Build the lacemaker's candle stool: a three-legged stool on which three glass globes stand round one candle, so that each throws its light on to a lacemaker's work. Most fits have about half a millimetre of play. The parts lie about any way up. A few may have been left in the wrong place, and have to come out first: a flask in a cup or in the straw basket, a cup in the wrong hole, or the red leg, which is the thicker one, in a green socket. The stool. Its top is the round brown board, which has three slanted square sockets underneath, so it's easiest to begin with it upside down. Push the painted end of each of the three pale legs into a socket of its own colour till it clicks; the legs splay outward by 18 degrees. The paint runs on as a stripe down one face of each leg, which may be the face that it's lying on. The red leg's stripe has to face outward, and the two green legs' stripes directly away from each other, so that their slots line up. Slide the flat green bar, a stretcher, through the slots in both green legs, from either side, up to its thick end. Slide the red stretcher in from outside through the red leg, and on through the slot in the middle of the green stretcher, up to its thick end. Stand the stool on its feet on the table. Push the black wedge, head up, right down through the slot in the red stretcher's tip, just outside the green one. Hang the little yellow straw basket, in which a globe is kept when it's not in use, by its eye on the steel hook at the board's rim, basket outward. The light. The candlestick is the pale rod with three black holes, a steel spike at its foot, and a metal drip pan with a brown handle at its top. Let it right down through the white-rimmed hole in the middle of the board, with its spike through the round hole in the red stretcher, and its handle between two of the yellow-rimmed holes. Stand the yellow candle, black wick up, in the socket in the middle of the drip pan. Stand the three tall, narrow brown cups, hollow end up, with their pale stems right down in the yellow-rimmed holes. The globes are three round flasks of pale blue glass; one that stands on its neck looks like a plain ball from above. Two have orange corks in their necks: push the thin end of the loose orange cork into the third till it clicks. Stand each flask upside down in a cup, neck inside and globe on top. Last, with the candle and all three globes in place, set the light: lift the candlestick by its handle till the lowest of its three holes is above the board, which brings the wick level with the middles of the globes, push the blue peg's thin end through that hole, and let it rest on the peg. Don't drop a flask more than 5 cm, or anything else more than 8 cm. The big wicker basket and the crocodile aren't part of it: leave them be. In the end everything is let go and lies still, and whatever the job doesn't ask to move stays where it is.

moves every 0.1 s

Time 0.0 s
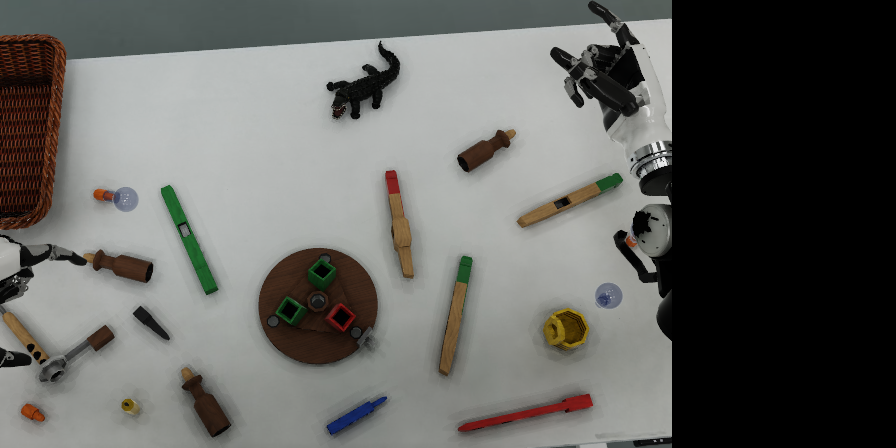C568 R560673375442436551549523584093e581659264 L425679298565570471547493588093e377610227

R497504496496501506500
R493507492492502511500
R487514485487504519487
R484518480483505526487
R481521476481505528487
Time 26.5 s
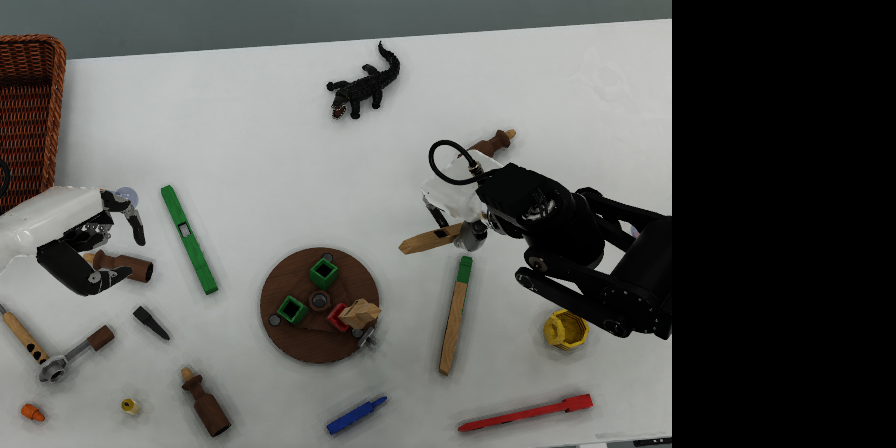C568 R525713331470587462444517581013e588639277 L440687317577560477529500596026e381625241

R439486476486494516491 L482496501499497499500
R440487477486495516491 L492501500
R439488476485495516491
R439487477486495515491
R439487476486494515491
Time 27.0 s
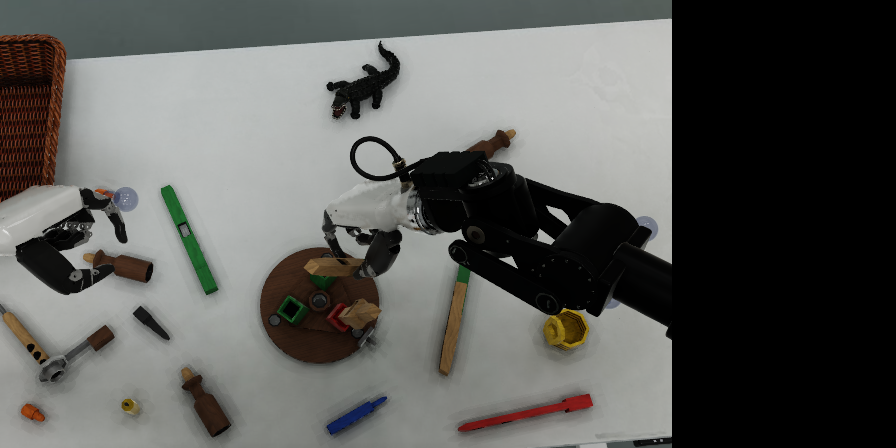C568 R494706318453562437432520571013e575643281 L437687317578559478527501596026e381624240

R438487475485494516491
R448493479487495514491
R456498482490496512491
R474503490494498507491
R489507495497499503491
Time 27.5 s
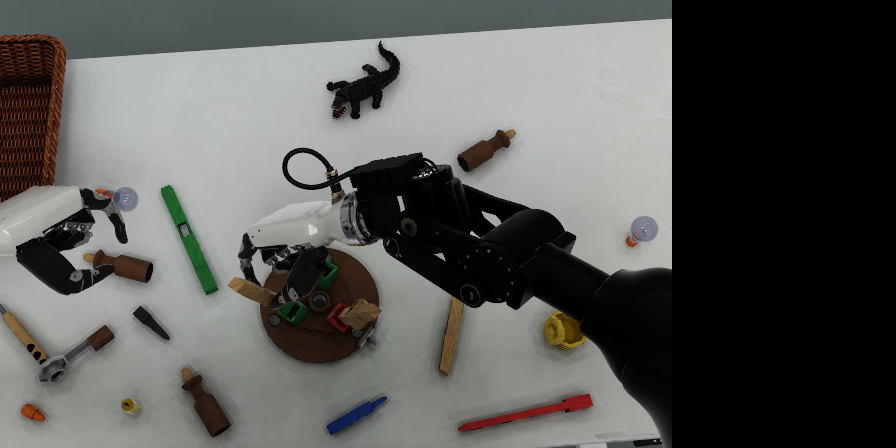C568 R474704310447539425424517562013e561646282 L437687317578559478527501596026e381624240

R498506499
R499502499
hold
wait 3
R500501501
R500504501
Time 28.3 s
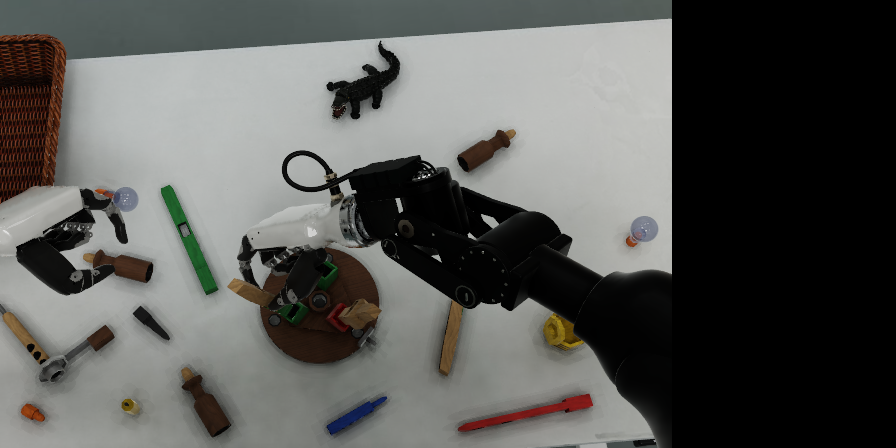C568 R473706310447539425424517562013e560647282 L437687317578559478527501596027e381624240

R501506501
R502507501
R503508501
R503510501
R503511500
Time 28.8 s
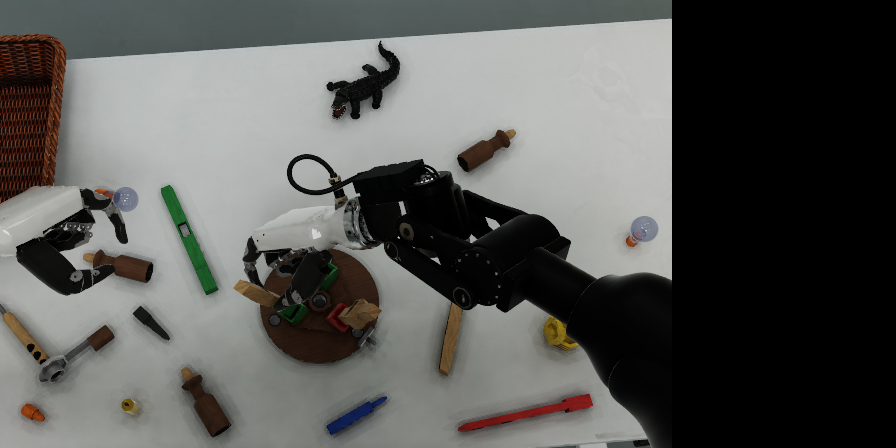C568 R474710310447539425424517562013e558648281 L437687317578559478527501596027e381624240

R502508500
R502507500
R503509500
R505512501
R507514501
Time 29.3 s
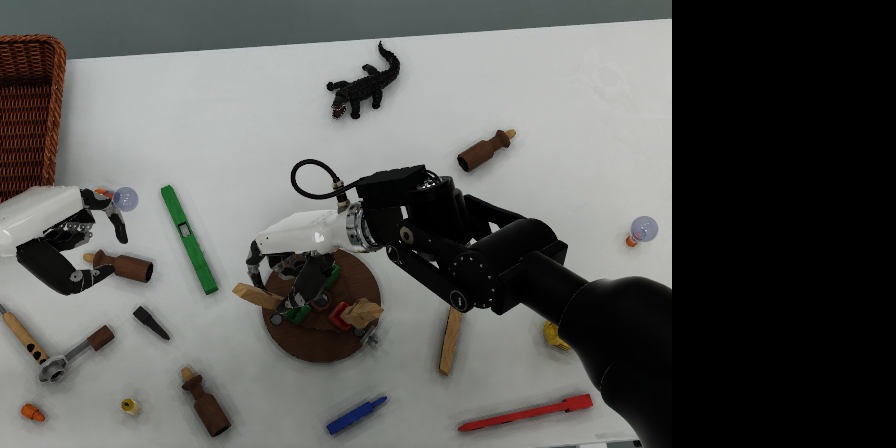C568 R475713311447538424423517562013e556648281 L437687317578559478527501596027e381624240

R503506500e501497502
R503507500e501497502
R505509501
R505509500
R505509500501501497491
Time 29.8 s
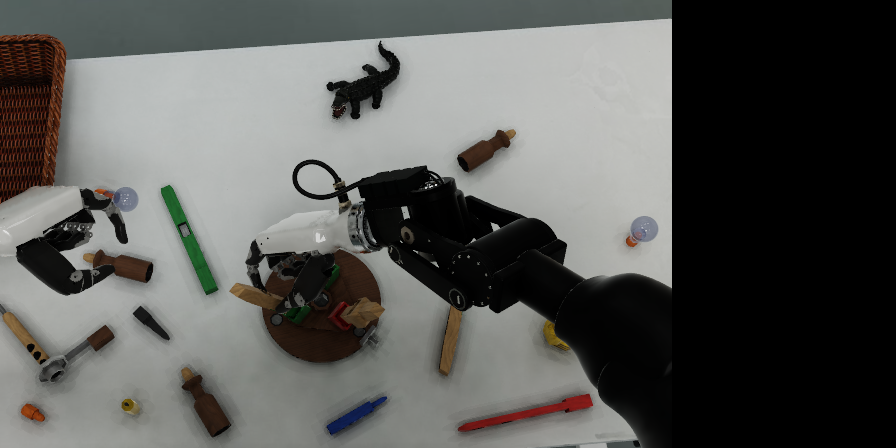C568 R475713311446537424423515562013e556648281 L437687317578559478527501596027e381624240

R505508500501501497491
R506508500501501497491
R506508500
R506508500
R506508500
